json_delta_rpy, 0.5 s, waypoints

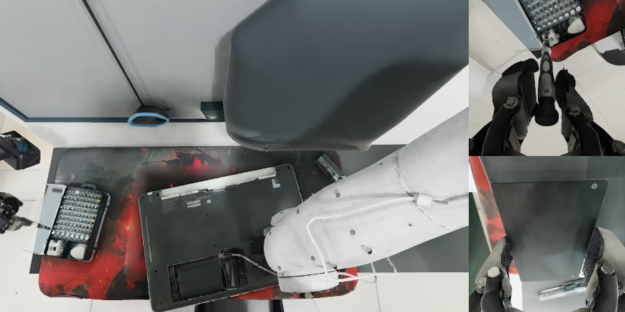R 213 -81 69, 1 1 -100, 99 14 1, 78. L 264 398 198, -7 -4 -100, -55 -83 8, 16. Camera 187 9 760, 33 1 -94, 0 -100 -1

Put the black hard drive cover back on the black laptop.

{"right": {"position": {"x": -35.9, "y": 124.1, "z": -9.1}, "rotation": {"roll": -0.2, "pitch": -0.1, "yaw": 3.2}, "grip": 0.50}, "left": {"position": {"x": -0.1, "y": 0.2, "z": 0.0}, "rotation": {"roll": 0.0, "pitch": 0.1, "yaw": -0.1}, "grip": 0.00}}
